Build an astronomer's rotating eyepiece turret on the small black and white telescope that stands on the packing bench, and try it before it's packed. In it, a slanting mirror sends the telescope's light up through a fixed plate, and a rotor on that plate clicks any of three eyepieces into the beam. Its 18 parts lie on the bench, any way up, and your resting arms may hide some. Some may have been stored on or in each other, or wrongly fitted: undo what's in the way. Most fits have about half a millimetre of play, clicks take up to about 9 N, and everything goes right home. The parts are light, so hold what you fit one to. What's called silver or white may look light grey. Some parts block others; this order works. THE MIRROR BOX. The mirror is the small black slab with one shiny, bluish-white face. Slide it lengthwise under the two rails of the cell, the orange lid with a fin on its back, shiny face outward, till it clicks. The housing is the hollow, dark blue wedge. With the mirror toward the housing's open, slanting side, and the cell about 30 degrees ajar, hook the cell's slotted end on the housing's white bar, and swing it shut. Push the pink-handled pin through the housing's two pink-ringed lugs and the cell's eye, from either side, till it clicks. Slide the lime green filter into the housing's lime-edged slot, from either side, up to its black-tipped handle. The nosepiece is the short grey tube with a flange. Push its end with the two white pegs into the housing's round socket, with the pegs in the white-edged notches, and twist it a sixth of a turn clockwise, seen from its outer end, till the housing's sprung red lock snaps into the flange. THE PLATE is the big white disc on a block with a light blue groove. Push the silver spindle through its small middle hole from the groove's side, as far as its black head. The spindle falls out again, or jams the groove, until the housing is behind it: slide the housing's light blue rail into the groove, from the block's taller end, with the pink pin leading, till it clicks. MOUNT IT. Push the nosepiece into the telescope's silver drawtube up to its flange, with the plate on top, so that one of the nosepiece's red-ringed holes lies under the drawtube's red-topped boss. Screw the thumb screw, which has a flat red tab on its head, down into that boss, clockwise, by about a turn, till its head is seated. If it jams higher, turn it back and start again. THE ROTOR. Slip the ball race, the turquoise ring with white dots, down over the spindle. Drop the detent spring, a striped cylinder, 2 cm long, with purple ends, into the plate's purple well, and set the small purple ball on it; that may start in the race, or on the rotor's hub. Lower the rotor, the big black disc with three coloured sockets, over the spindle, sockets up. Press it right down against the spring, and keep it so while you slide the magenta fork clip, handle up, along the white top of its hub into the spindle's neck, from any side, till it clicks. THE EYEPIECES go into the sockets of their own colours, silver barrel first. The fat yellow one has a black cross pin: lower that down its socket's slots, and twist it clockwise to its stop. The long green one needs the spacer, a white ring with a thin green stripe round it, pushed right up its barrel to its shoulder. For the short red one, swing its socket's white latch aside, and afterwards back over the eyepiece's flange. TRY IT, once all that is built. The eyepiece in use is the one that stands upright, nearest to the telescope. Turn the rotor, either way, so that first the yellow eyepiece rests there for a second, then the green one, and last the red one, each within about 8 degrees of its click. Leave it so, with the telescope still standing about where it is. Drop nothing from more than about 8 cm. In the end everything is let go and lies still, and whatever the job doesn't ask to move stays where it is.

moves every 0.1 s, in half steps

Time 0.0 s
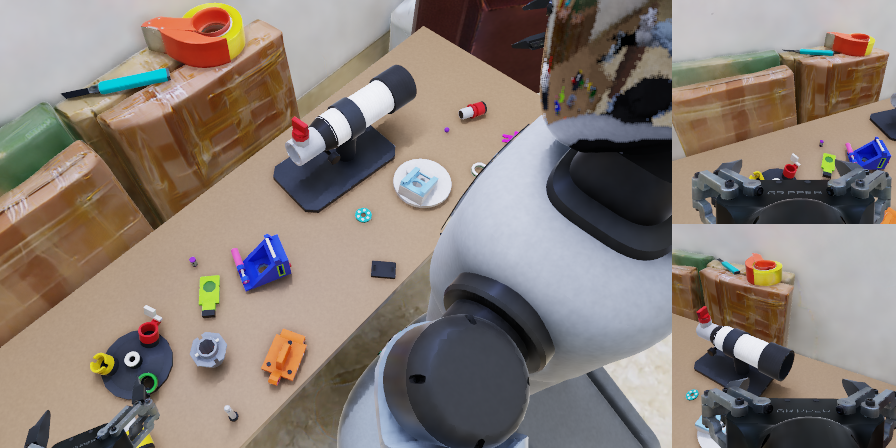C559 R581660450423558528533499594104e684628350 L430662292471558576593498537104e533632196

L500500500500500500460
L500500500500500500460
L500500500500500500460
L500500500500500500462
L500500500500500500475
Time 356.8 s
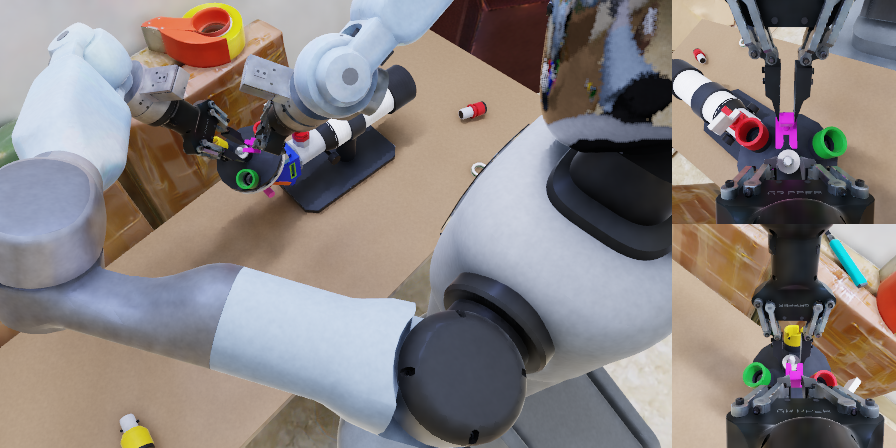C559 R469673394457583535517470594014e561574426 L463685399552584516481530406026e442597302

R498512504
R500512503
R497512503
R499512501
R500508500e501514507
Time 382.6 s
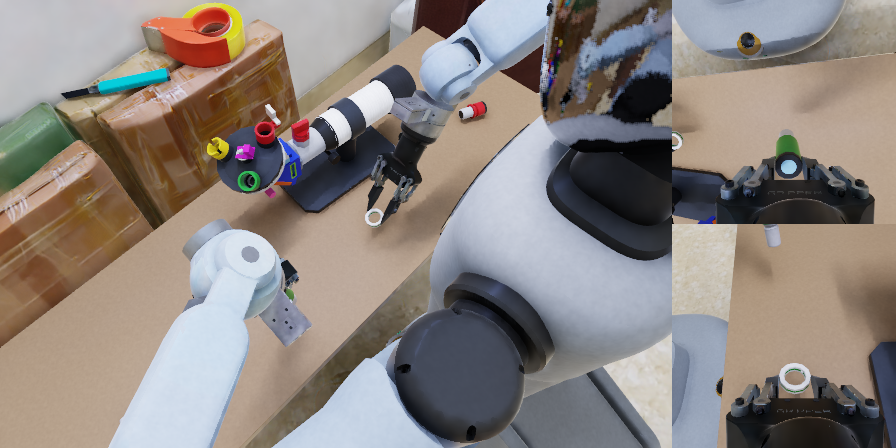C559 R521721387463582456433510574037e615601440 L480699340504593535423525441030e455609228

R476500473503494500490 L511496528504510502490
R477500475 L511496528504510502490
R477502475503496500490 L510496526503510503490
R477502475 L511496528503510503490
R476502473503496500490 L511496528504510502490
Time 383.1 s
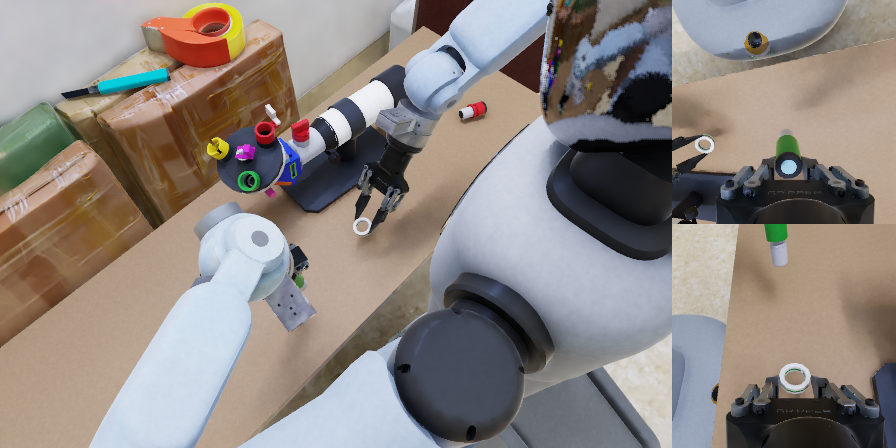C559 R515722382464583457431507572037e607601442 L484698347507592538418527449030e451608235

R483502481 L507498520503508500490
R483500478501496499490 L507498520501506501490
R480502478503496500490 L510496526501508501490
R476502476504496502490 L513496526504510502490
R479504476503496500490 L511496528504510502490
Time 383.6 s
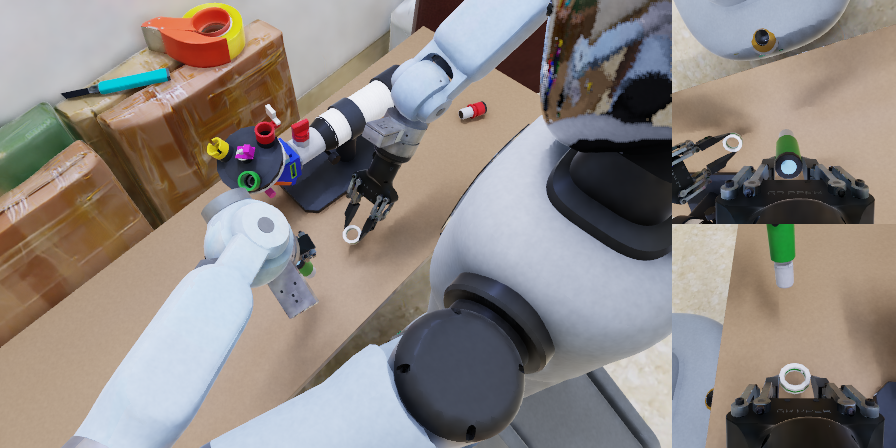C559 R510722378465584459429505571037e599602442 L487697352510591539415528455030e447607241

R477502475503496500490 L511498525503510500490
R479502479 L511498525503508500490
R481502482503496500490 L509498522503506503490
R484504485 L509496522503508503490
R487502488 L503498516501506501490
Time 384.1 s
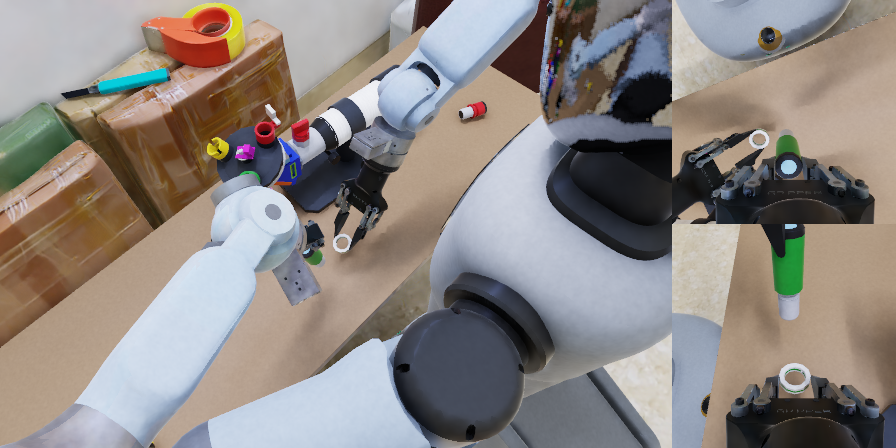C559 R505723374466585460427503569037e592602442 L491696357513591540412530462030e445607247

R491502490 L502502514501504501490
R491502490503498500490 L503506513
R492502491 L505506514503504500490
R494500490 L503506513
R494500490 L501508510
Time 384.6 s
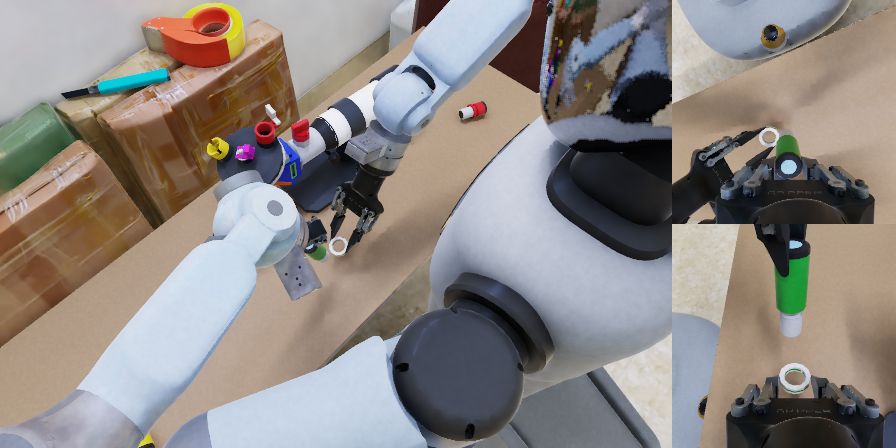C559 R504723372467586461427502568037e589603442 L492697360515590541412531464030e443607250

R494500490 L504506510501502501490
R493502493 L502506509
R495502494 L502506509501504501490e495490518
R493502493501498501490e482492497 L501506510e493488519
R493500493e480490496 L498504510
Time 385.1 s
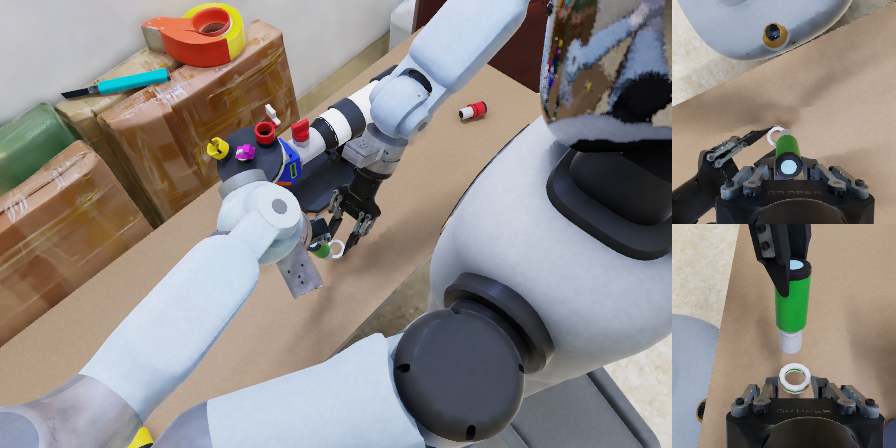C559 R502723371466586462426502568037e587603441 L494699361516590541411531466030e442606253

R496500493 L501504510501502504490
R496500493 L501506510
R496502493 L502506509501502501490
R496502493 L502506509
R495502494501500499490 L502506509501504501490
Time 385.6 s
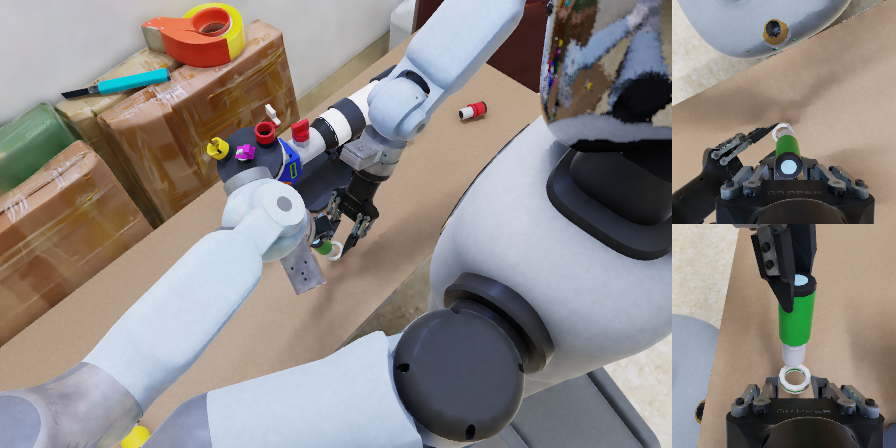C559 R501723370466586462426501568037e585602441 L495699363516590541411531468030e442606256

R495500494e483492496 L501506507
R495498494 L500504503
hold
hold
hold
hold
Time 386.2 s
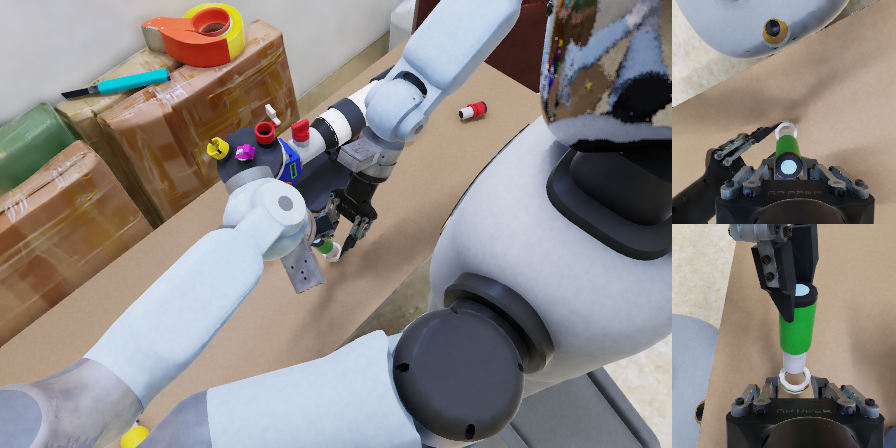C559 R501723370467587462426501568037e583601441 L495700364516590542410531469030e441607257

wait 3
R499498499
R497494497
R497492497
R497490497501500501490
R498488494
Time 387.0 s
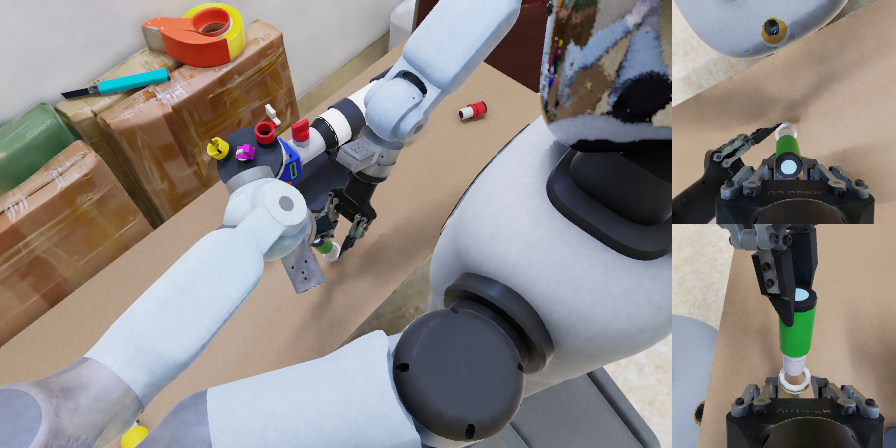C559 R500723370467587463426501568037e582600441 L495700364516590542410530469030e441607257

R499490493e489484496
R499492496e488482495
R500494497
R500494497
R502494496
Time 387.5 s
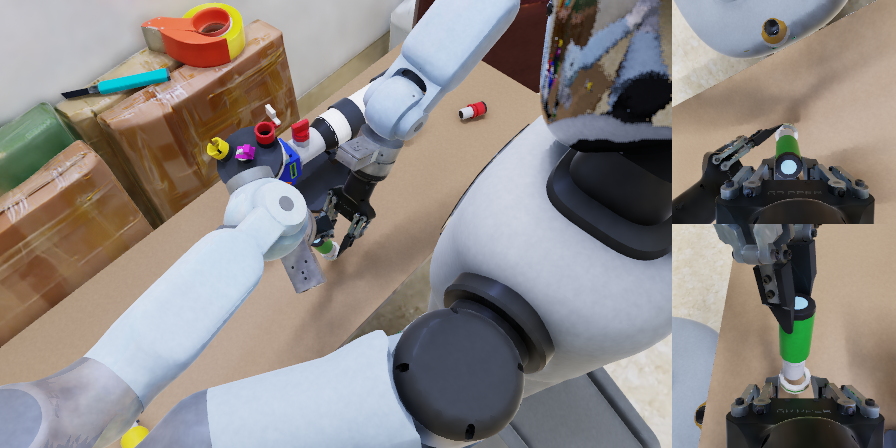C559 R500721369466587463427500568037e581597440 L495700364516590542410530469030e441607257

R500494494
R500492494
R498488494
R498488494e492484497
R498488494e490482495
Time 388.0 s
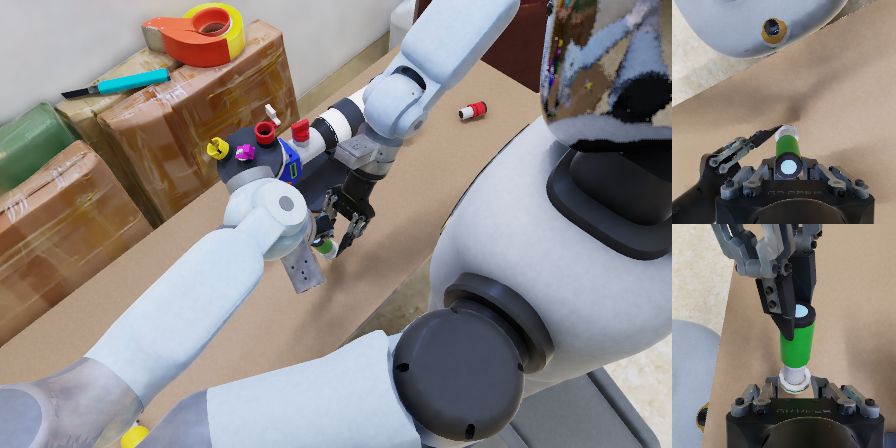C559 R499719369466587463427501568037e581596440 L495700364516590542410530469030e441607257

R500492497
R499492496
R499490496
R497488497
R496488496
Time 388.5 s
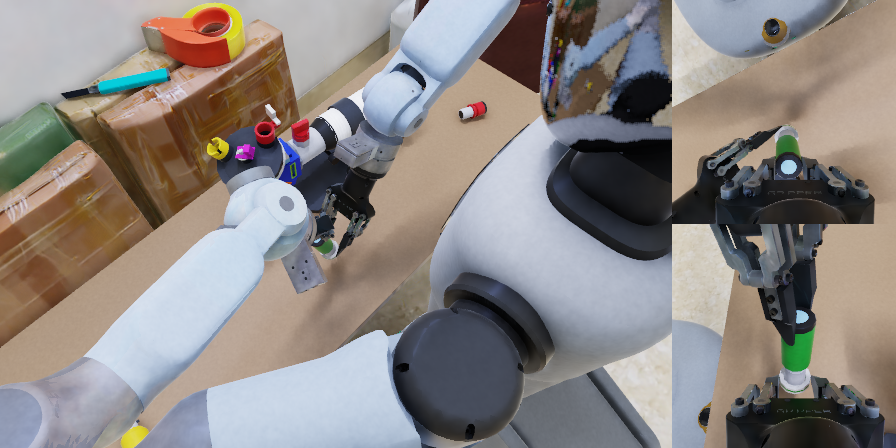C559 R499717368467587463427501568037e580594439 L495700364516590542410530469030e441607257

R496488496
R496488496
R496488496e492484494
R496490496e489484494
R497490497
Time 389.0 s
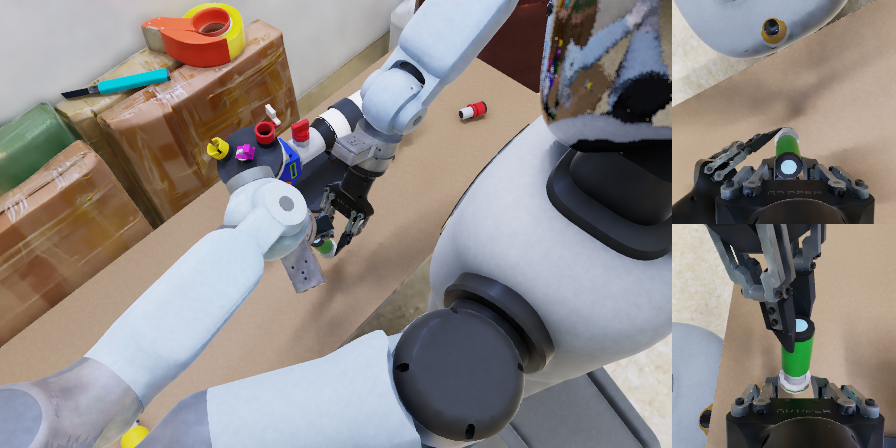C559 R499715367467587463426501568037e579591438 L495700364516590542410530469030e441607257

R497490497
R497488497
R497490497
R497490497
R496488496
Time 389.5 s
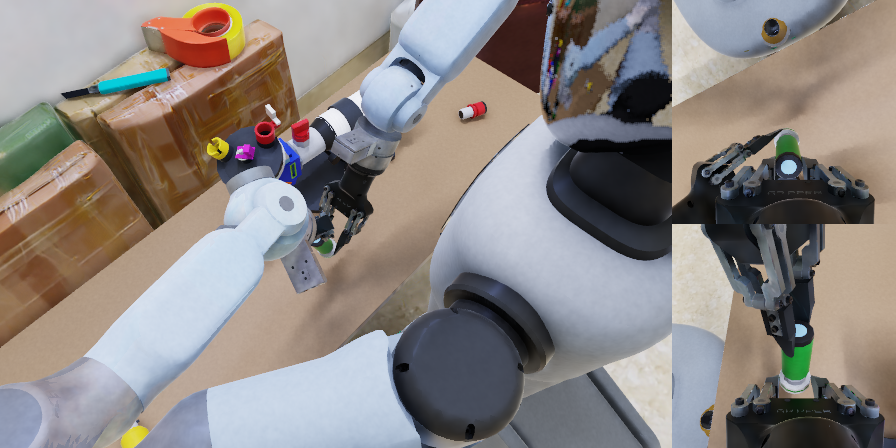C559 R498714367467587463427501568037e579590438 L495700364516590542410530469030e441607257

R496486496e492484494
R497490497e492484494
R497492497
R497490497
R497488497
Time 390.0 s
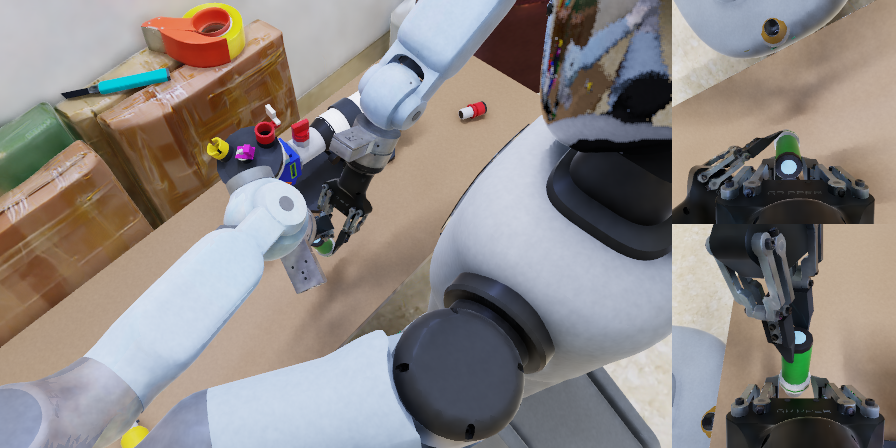C559 R498712366467587463427501568037e578588437 L495700364516590542410530469030e441607257

R496486496
R496488496
R496486496
R495484494
R492482491e493482493
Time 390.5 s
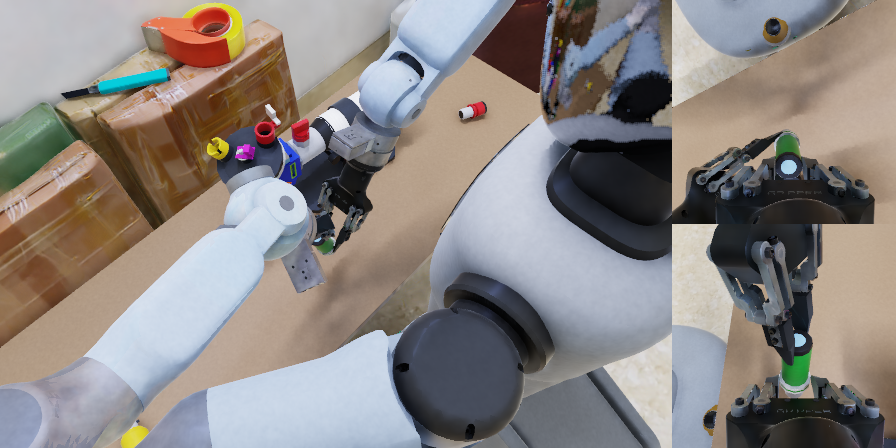C559 R498711367468587464427501568037e578586437 L496699364516589542410531470030e441607257

R491482492e492484494 L496504498
R500500500500500500490 L496504498
R500500500 L496504496
L496506496
L496504496
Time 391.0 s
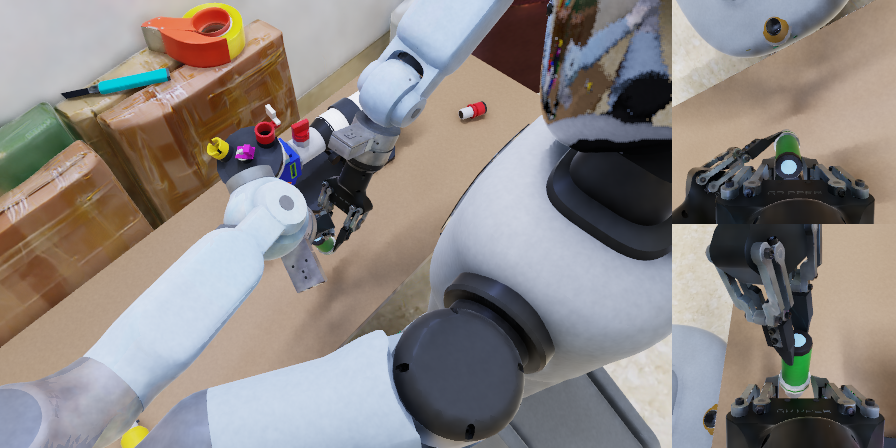C559 R498710367468587464427501568037e577585436 L496699365516589542410531470030e441607257

L497504497
R499502499 L497504497
R497506497 L496504496
R497506497 L497504497
R499502499501500499514
R499502501501500499510
R499500501500500500508
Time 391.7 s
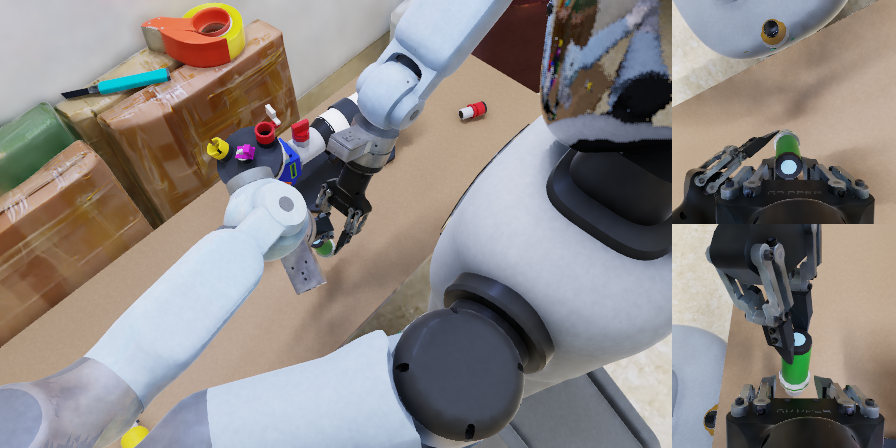C559 R498711366468588464427502568045e576585436 L495700364516590541410530469030e441607257

hold
hold
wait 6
R501498501 L499488501
R503494503 L500476500
R503492503 L499468501
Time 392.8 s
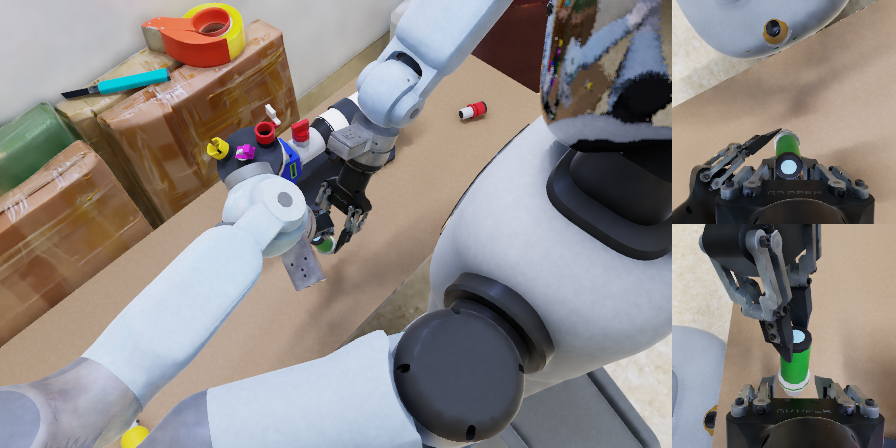C559 R498711367468587464427502568045e577585436 L495698364516590541410530469030e441606257

R503492503 L499468501
R504492502 L497468500
R505492503 L497468500
R505492503 L499468501
R504492504 L499468501
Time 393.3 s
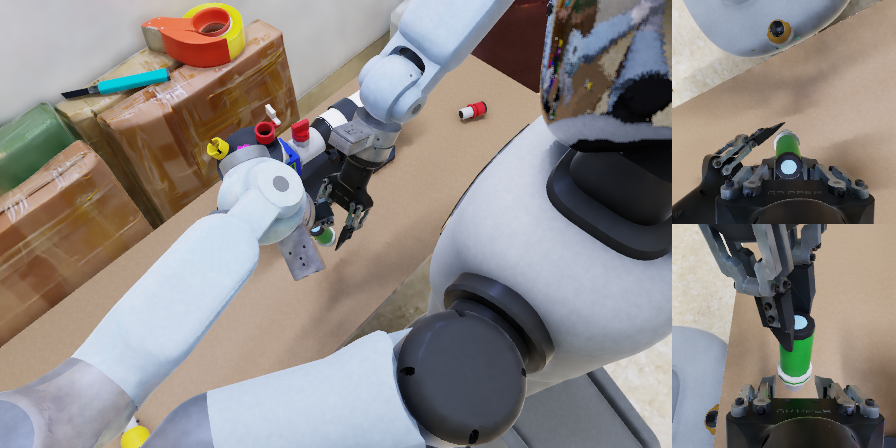C559 R498709367468587463427502568045e579584436 L495691364516590541410530469030e442603255

R505492506e503482495 L497468500e504474496
R507490507e506480495 L497468500e504474496
R509488508 L499470499
R508488506 L499472499
R509490508 L499470501
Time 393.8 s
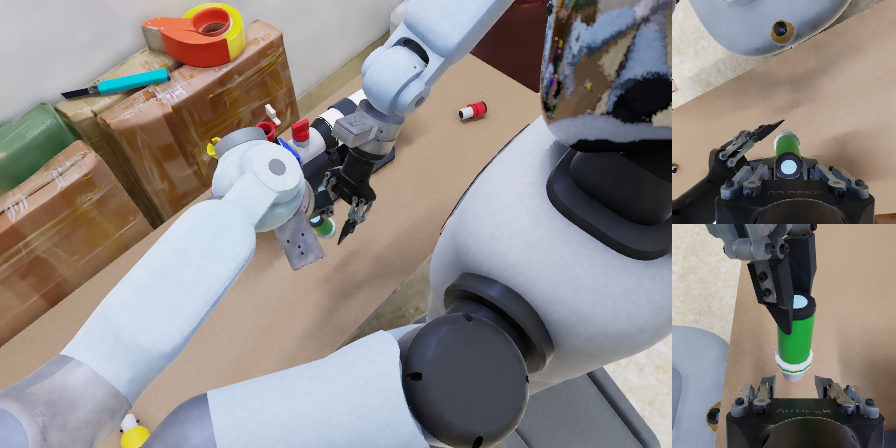C559 R499706369468587463427502568045e581581436 L495682364516590541410530469030e443598254

R509490508 L499468501
R509488508 L499468501
R508488509 L497468500
R505450506 L497434500
R504410502 L497398500e516448485
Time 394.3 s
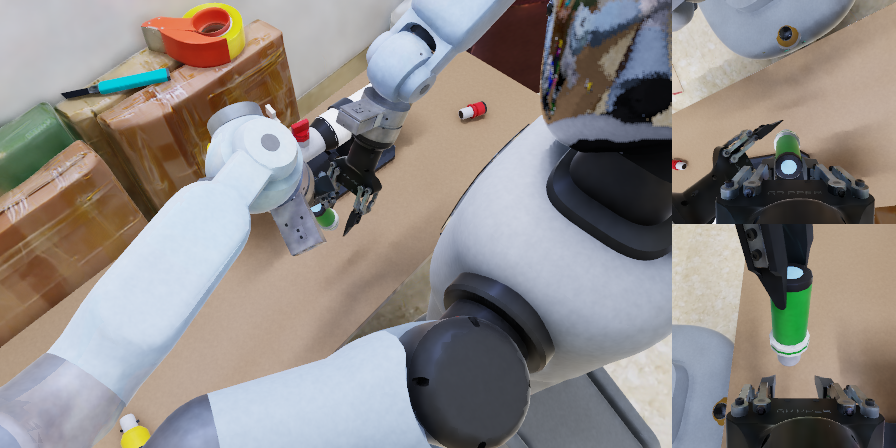C559 R502699370469588463427503569045e585577435 L496671363517590540410531469030e444594252

R494428500 L491414508e515454490
R497474500e504470486 L490454509
R504500499e491482490 L499478501
L499482499
L499482501
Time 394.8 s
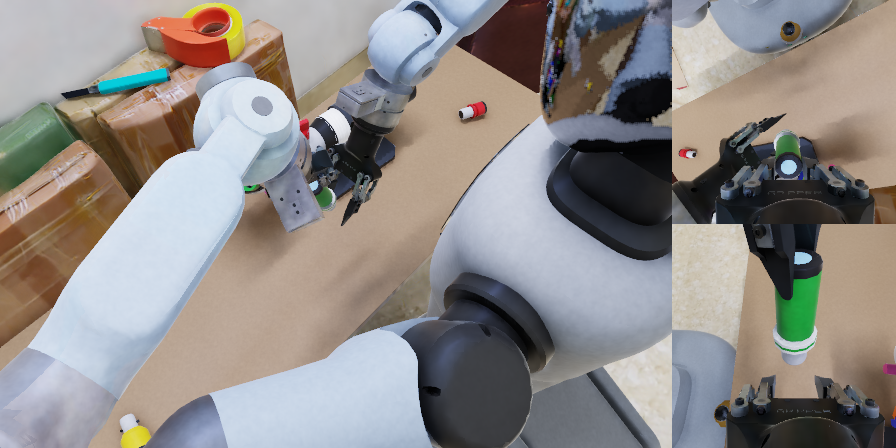C559 R501692370468587464427502568045e588571433 L495661364516590541410531469030e446588251

L499484501
L499484501
L499486501
Re492486491 L499488501
Re492486491 L500488500
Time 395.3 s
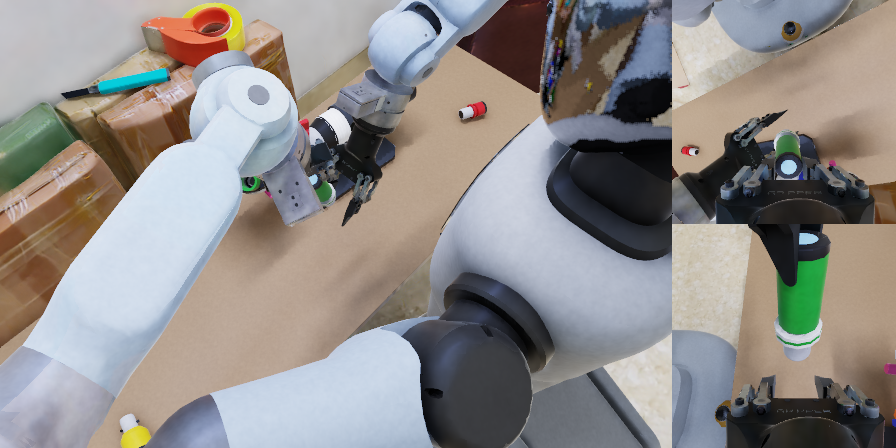C559 R501692370468587464427502568045e588569432 L495657364516589542410531469030e447587250

L500488500
L499488501
L499490501
L499490501
L500490500
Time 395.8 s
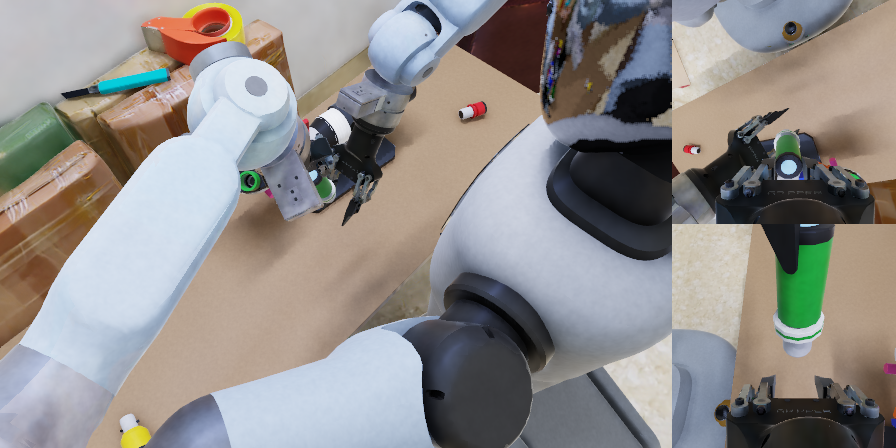C559 R501692370468587464427502568045e587569432 L495655364516589542410531469030e447586250

L500488500
L500488500
L499488501
L497492500
L499496499
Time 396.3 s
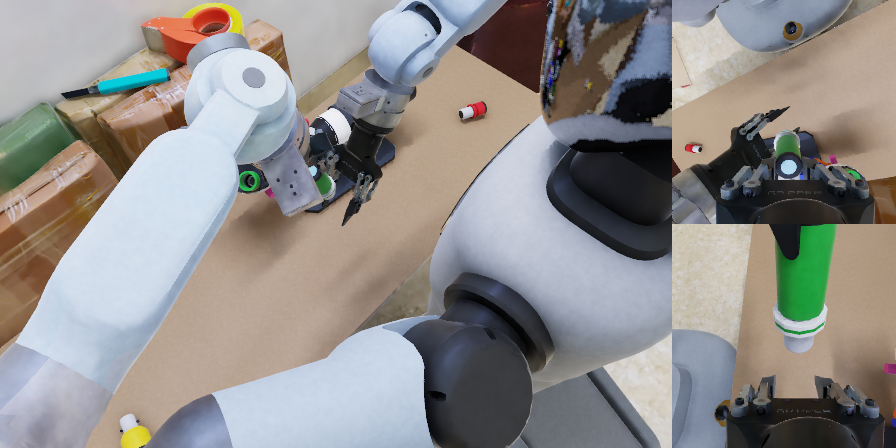C559 R501692370468587464427502568045e587569432 L495653364516590542410530469030e447585250

L500498500
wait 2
R503498516e514498501
R514490555497504500500e548496503
R531478604496510501500e593494503
R553472638493514501500e629498498
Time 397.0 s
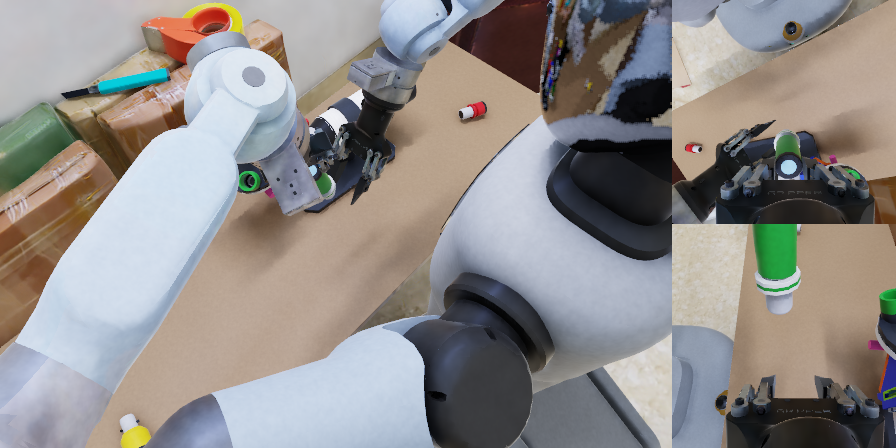C559 R507690383467586462429504570045e600569432 L495653364516590542410530469030e447585250

R578472639490514501500e644510493
R594478625487512501500e644524487
R599488594486508499500e627534484
R587496565486506499500e597536483
R556500536490504498500e560526489
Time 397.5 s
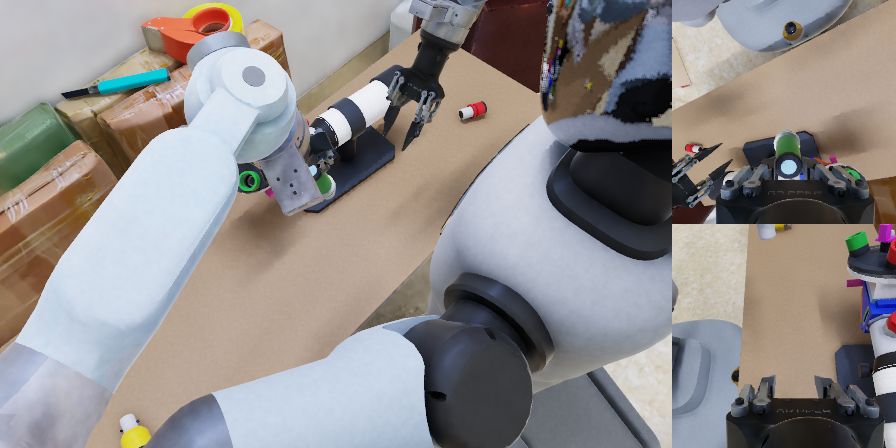C559 R528686405466582454433512573045e629574429 L495653364516590542410530469030e447585250

R523500517e524512494
R502498506
hold
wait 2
R499498517500502503500e507506499
R497494554501506510500e523516496
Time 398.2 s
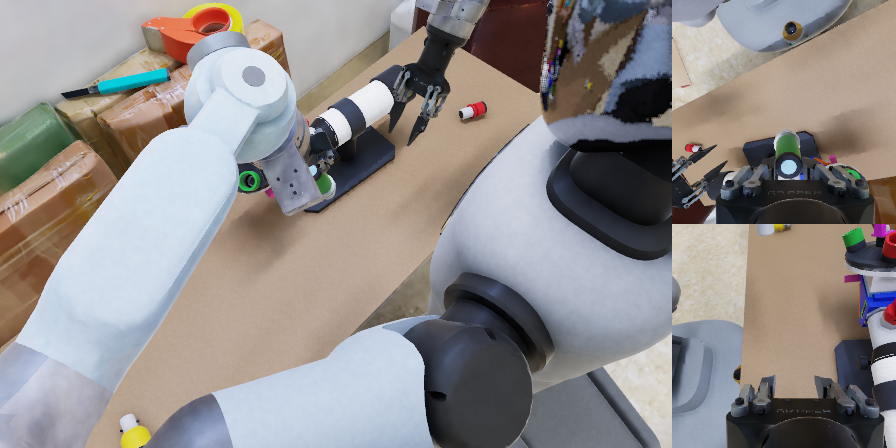C559 R531686407465581453433514573045e632575428 L495653364516590542410530469030e447585250

R499492605505514517500e543530491
R512492652507520523500e560546487
R537496684508522527500e572562482
R571510701511524528500e576576478
R608532698513526523500e575590471
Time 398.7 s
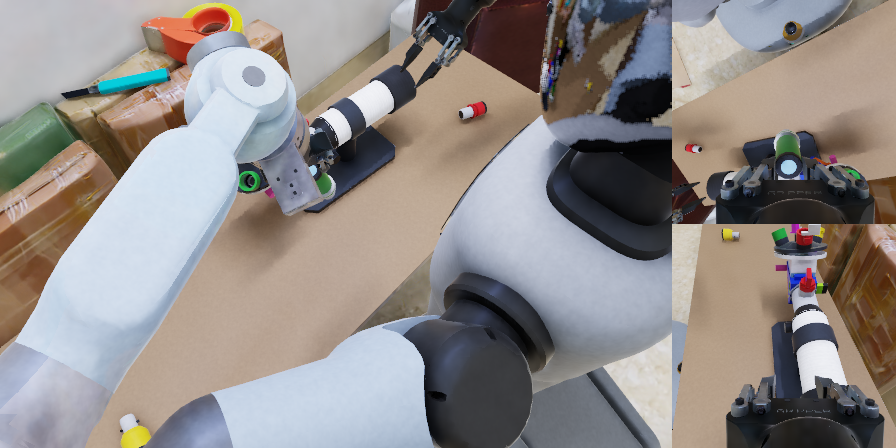C559 R540686448441573466444494583045e649591424 L495653364516590542410530469030e447585250

R641558677512526519500e570600467
R663584642508522515500e560606465
R672608601505518509500e545608466
R668622563503516503500e532602466
R651626526500510500500e522594470
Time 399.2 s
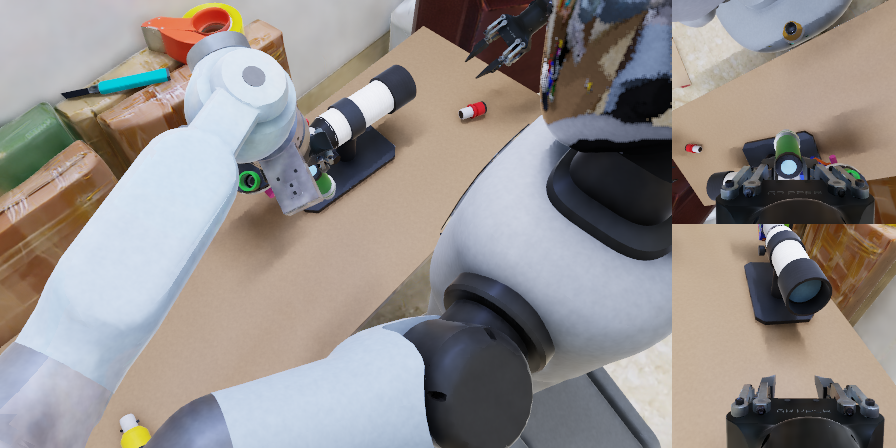C559 R576707473430568478457484589045e661614416 L495653364516590542410530469030e447585250

R622614502497506500500e510582475
R590588493496506498500e504562480
R553554493e502536487
R521522497e500514494
R504504502
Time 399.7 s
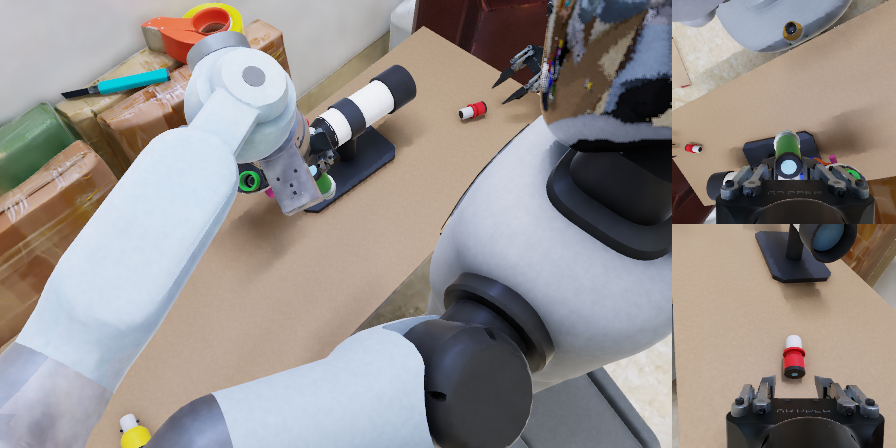C559 R595725472430568479459486590045e663628412 L495653364516590542410530469030e447585250

hold
hold
hold
hold
L499500501500496497490e500502500
L494498508502488493490e500508494
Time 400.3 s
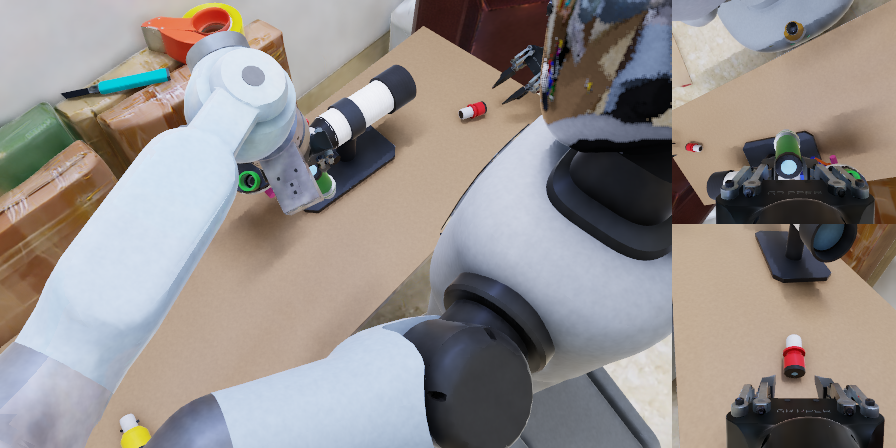C559 R596725472430568479459486590045e663628412 L495652365516589542411531468030e447585250

L485498519505474488490e499516490
L474498525507462481490e500526482
L464502526507454478490e501532477
L452504524506446473490e503534473
L444508518505442472490e505536469
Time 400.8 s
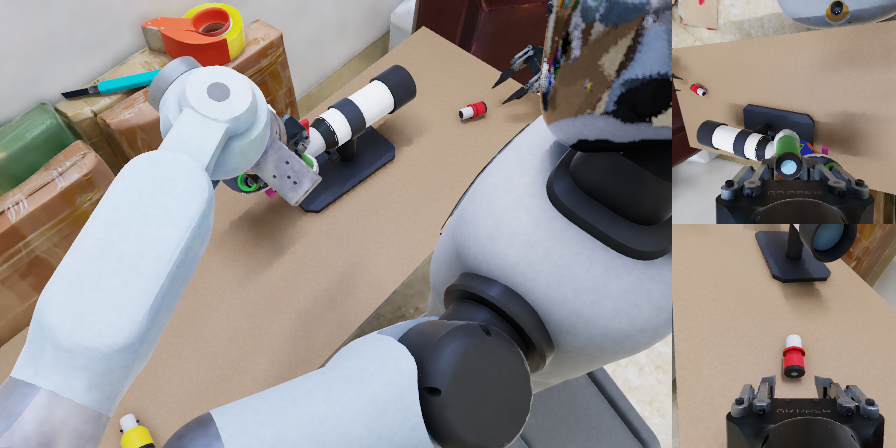C559 R595725472430568479460486590045e663628412 L486652371513584553436548440030e448591245

L433514512505438472490e506538468
L429520501502438472490e509538468
L428526491499438472490e510534469
L429530483497442476490e510530472
L436532476496448480490e512526474
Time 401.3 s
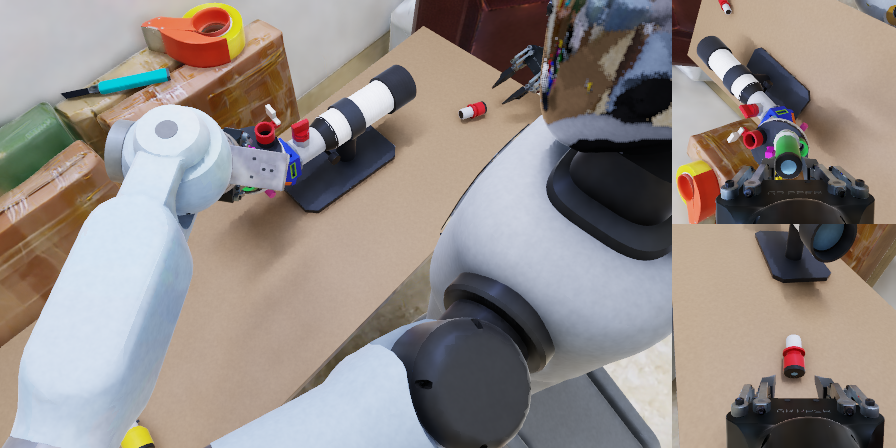C559 R595725472430568479460486590045e663628412 L470656371503581558484558420030e450599238

L448528477495456483490e510520478
L462524478495468486490e508516482
L475516484498480491490e506510486
L489508494499492496490e505504493
L499504499
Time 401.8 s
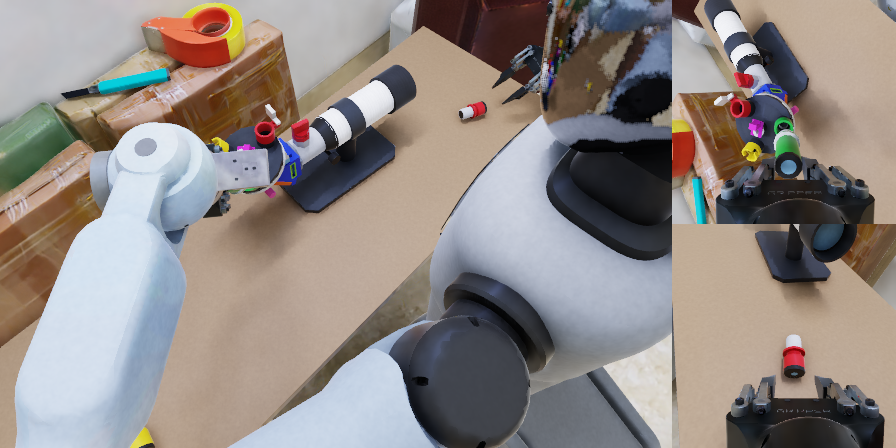C559 R595725472430568479460486590045e663628412 L461661367497583556509556417030e451602235

L500504497
L500504497
L500504497
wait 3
L501504501
L501508504500498500490
L501510507
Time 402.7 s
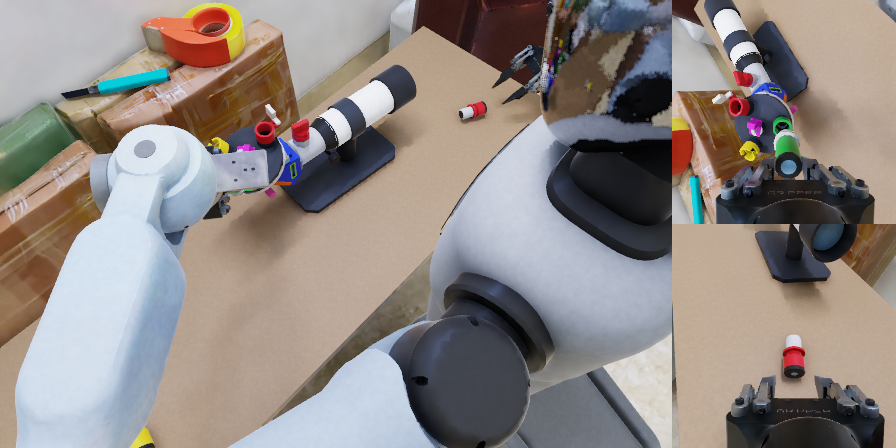C559 R595725472430568479460486590045e663628412 L461662367497583555510555417030e451602235

L502508509
L502508509
L499508508500498500490
L499508508
L499506508
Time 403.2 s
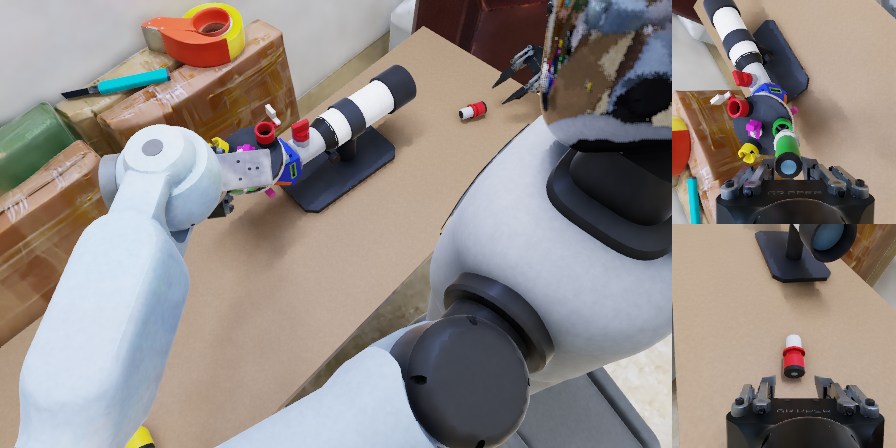C559 R595725472430568479460486590045e663628412 L462664368497583555511555417030e450602237

L499506508
L498508510503498500490
L499508508
L500510506
L500506506
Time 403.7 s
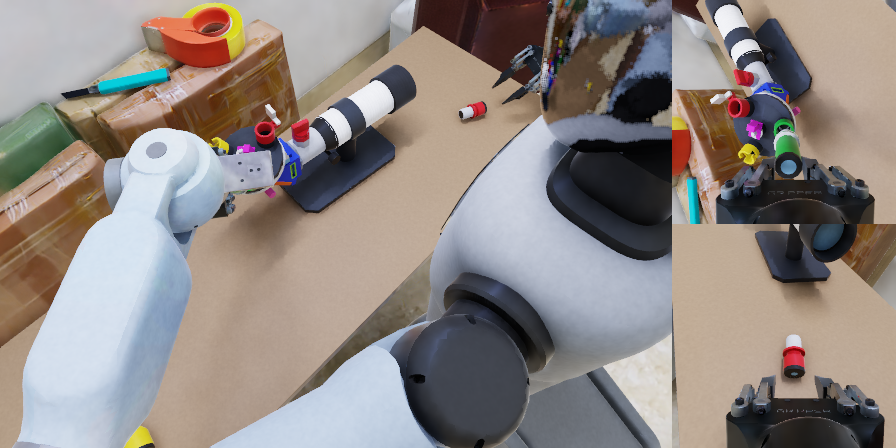C559 R595725472430568479460486590045e663628412 L462666370496583556512556418030e449602238

L500502506
hold
hold
hold
L500502506
L498504507
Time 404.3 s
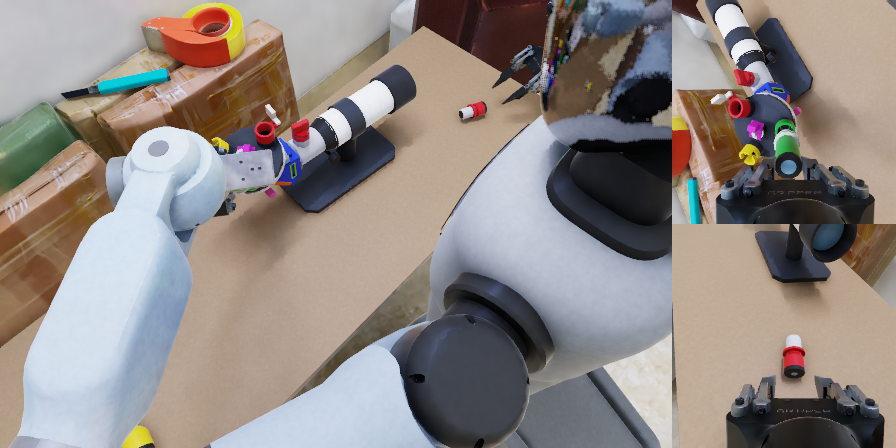C559 R595725472430568479460486590045e663628412 L462666371496583556512556418030e449602239

L501506507
L499508508
L499508508501502501490
L498504504
hold
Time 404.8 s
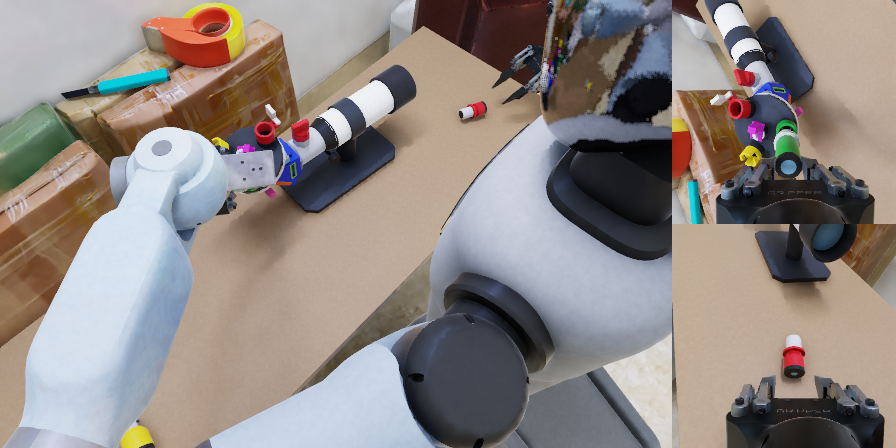C559 R595725472430568479460486590045e663628412 L462668372496582557511557418030e448602240

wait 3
L500502500
L503504500
L503504500
L501504501
L503504503
